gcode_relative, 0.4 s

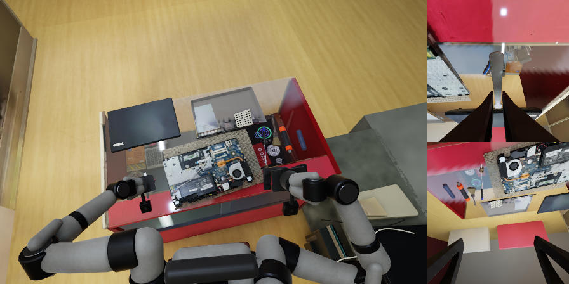R 282 -229 361, 58 8 -81, -6 100 5, 89. L 367 279 82, 37 7 -93, -19 98 0, 11. Camera -15 -18 1162, 47 -1 -88, -5 -100 -2

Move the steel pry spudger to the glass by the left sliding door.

T2 G91 G1 X-10.7 Y53.8 Z-1.5 A0.1 B0.1 C3.0 S5.2
